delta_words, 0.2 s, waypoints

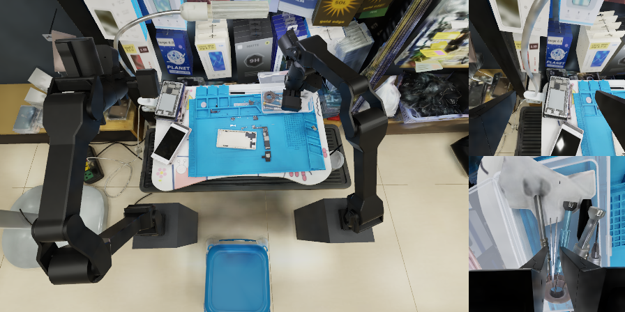R 192 749 477, 2 100 6, -16 7 -98, 13. L -271 505 372, -2 66 75, 100 -1 3, 85. Camera 788, -1 95 31, 100 1 0

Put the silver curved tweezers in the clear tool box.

R right 1 up 24 near 6 tipaway 0 open 27 L up 1 tipaway 0
